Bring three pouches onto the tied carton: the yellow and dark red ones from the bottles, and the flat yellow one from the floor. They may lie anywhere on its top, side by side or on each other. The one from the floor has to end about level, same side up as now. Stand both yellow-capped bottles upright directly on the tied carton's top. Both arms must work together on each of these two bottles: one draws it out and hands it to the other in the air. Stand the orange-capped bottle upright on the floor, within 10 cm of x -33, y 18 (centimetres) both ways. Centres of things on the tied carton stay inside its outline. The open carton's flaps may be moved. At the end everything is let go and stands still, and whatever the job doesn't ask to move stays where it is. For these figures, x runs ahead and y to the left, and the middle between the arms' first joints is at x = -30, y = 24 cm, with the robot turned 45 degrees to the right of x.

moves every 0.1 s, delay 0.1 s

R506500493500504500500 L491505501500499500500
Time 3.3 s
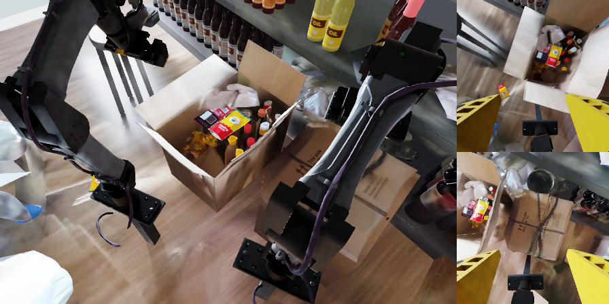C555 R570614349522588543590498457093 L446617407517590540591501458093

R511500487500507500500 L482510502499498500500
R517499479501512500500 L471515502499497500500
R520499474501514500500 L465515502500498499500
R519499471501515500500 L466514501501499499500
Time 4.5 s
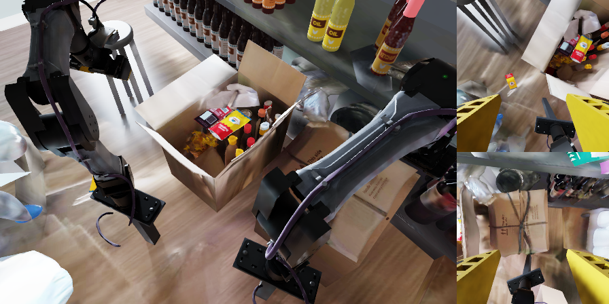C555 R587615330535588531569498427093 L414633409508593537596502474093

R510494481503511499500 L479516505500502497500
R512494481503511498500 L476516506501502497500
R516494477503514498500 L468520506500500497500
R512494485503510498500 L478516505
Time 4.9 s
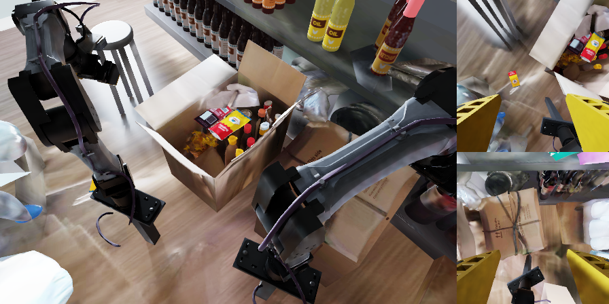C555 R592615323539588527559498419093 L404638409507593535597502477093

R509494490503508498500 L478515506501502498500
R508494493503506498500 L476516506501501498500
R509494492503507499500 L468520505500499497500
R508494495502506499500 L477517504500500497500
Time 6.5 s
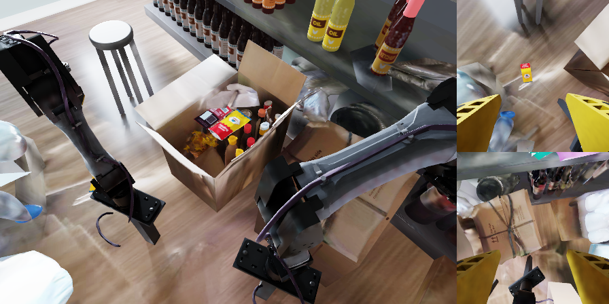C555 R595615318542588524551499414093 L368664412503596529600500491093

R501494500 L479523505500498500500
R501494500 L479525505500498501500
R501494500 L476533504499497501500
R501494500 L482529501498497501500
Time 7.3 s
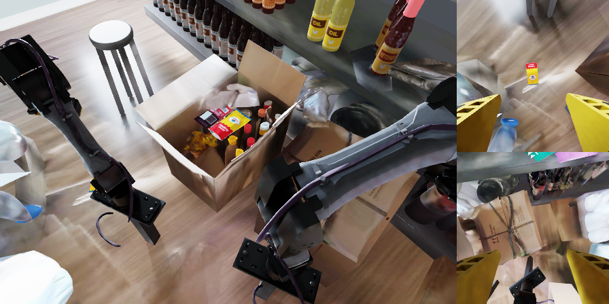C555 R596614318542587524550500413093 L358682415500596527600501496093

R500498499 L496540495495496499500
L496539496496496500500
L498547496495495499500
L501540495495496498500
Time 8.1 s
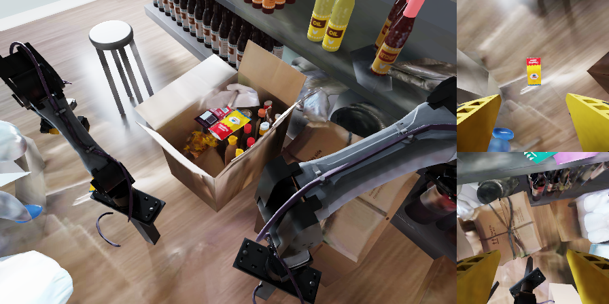C555 R596614318543587524549500413093 L355706414499598520600501501093

L505540496495497499500
L503540497495497499500
L503548497495497499500
L504539496495497498500
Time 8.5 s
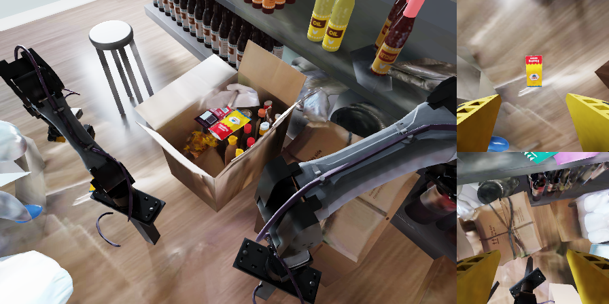C555 R596614318543587524549500413093 L355718413499599517600501503093

L502538498496497499500
L499537501497498500500
L498544501497498500500
L499536500497498500500
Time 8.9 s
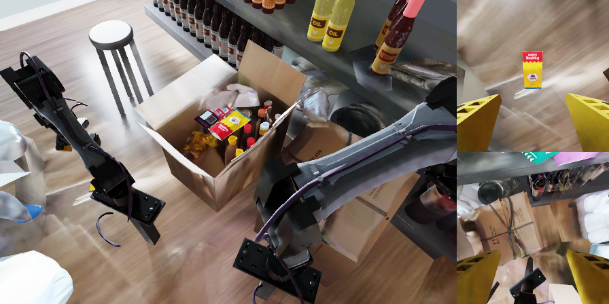C555 R596613318543587525549500413093 L356730412500599513600500505093

L500535500498498500500
L498536502
L498544503
L500536500
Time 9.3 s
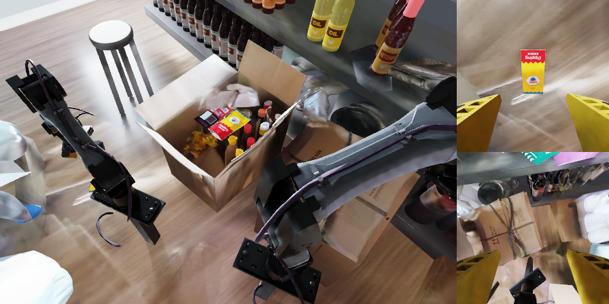C555 R596613318543587525549500413093 L356742412499599512600500506093

L502537499
L500535501
L498537502
L502535499
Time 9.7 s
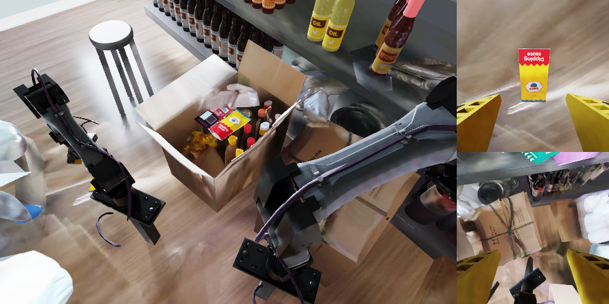C555 R596613318543587525549500413093 L356753412499599512600500506093

L504525498
L503521498
L501518500
L502518499
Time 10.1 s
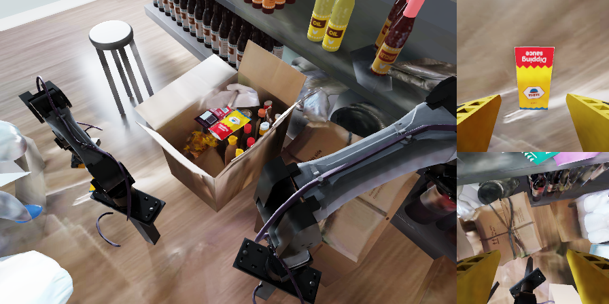C555 R596613318543587525549500413093 L356760412499599512600500506093

L504518497497499499500
L506517495497499498500
L505516496497499498500
L505516496497499498500
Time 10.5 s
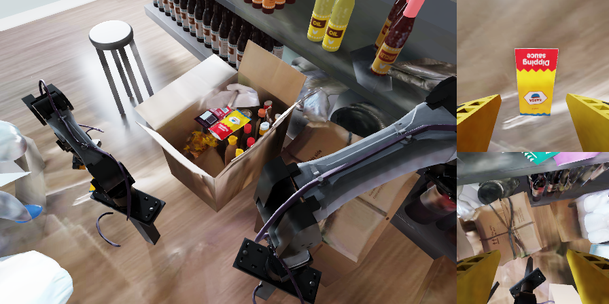C555 R596613318543587525549500413093 L356764413498599513600501506093

L505516496497499498500
L506513495497499498500
L506510494497500498500
L506508495497500498500
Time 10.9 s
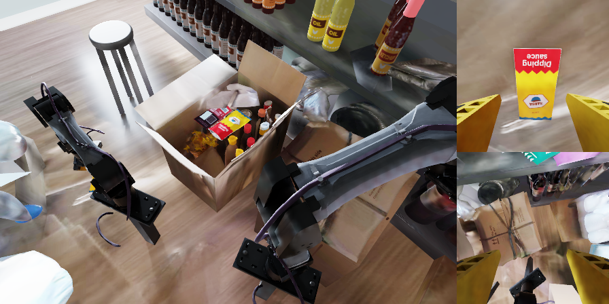C555 R596613318543587525549500413093 L355766413498599513600501506093

L506508495497500498500
L506508495497500498500
L506508495497500498500
L507508495497500498500
L506506495
L505505496
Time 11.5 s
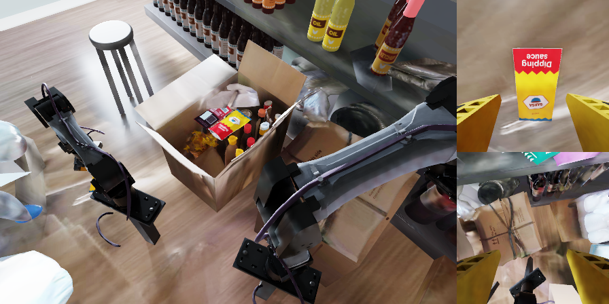C555 R596613318543587525549500413093 L356767413498599512600501506093

L505504496
L505504496
L505504496
L505505496
L504504496
L504504496
L504504496
L504503496
L504503496
L504503496
L504503496
L504503496
L504503496
L503503497
L502502497
L502501498
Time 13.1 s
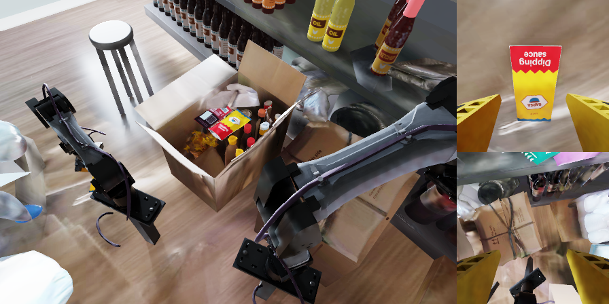C555 R596613318543587525549500413093 L356768413499599511600501506093

L502500499
hold
L502503498
L503505498
L503508497500501499500
L503509498
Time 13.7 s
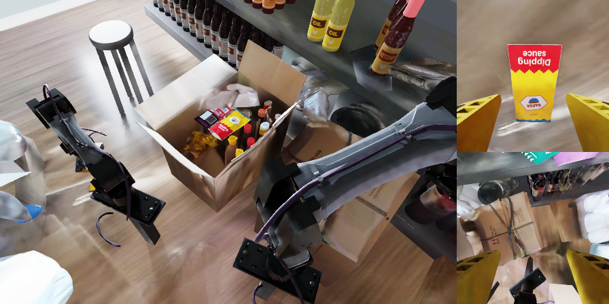C555 R596613318543587525549500413093 L357769412499599511600500506093

L501509499
L499507501501502501500
L497506503
L495506504
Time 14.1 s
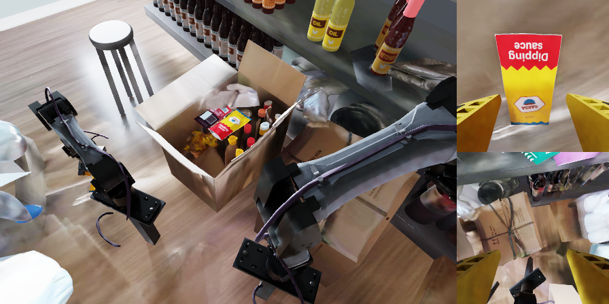C555 R596613318543587525549500413093 L359772410501600509600499506093

L495507504502502502500
L496506504
L496506503
L496505503
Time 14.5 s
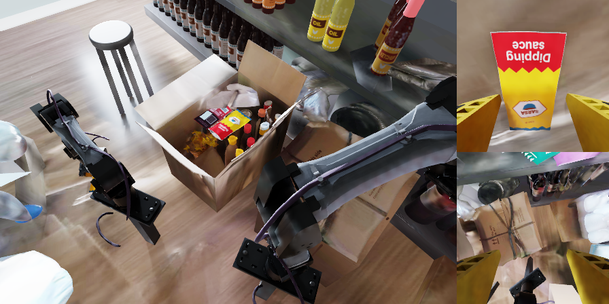C555 R596613318543587525549500413093 L359775410501600509600499506093

L496505504
L496504504
L496505504
L497506503
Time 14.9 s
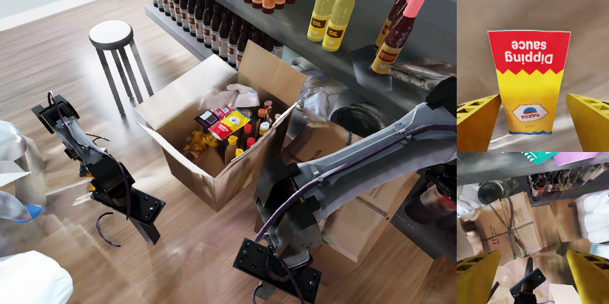C555 R596613318543587525549500413093 L358776411500600510600499506093

L500500500500500500500
L500500500
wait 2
L501500499500500500495
L501500499500500500495
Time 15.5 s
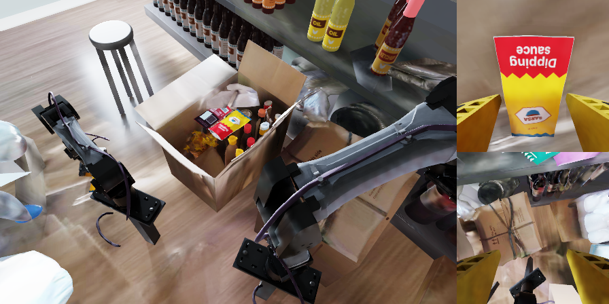C555 R596613318543587525549500413093 L357776412499599510600500506092

L501500499500500500493
L501500499500500500493
L501500499500500500493
L501500499500500500493
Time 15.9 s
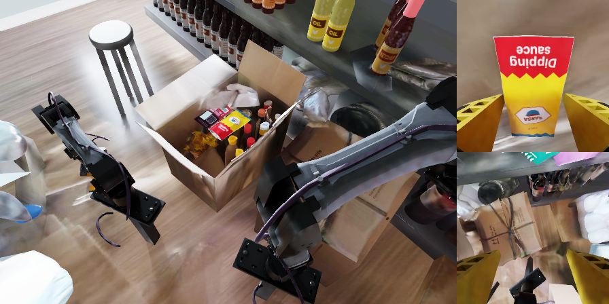C555 R596613318543587525549500413093 L357776412499599510600500506083

L501500499500500500493
L502500499500500499493
L502500499500500499495
L502500499500500499495
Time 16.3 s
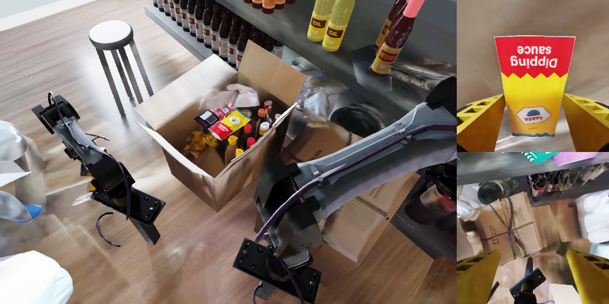C555 R596613318543587525549500413093 L357776411499599510600501506079

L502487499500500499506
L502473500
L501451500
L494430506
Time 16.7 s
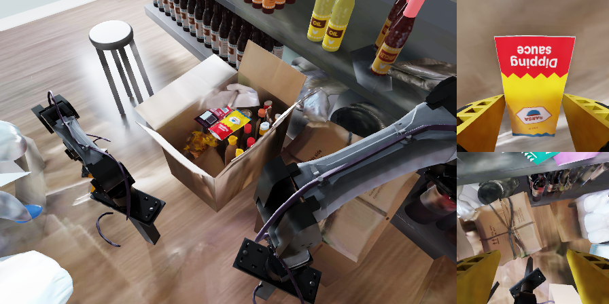C555 R596613318543587525549500413093 L359776410500600509600499506079

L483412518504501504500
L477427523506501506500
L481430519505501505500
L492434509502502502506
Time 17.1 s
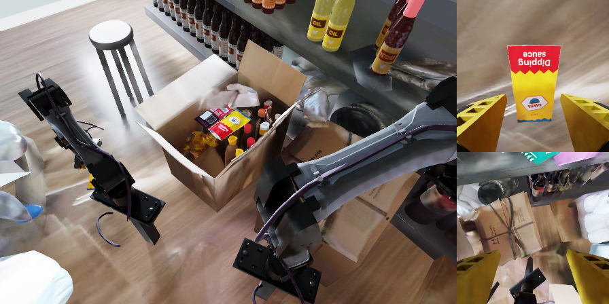C555 R596613318543587525549500413093 L358755411499600510600500506076

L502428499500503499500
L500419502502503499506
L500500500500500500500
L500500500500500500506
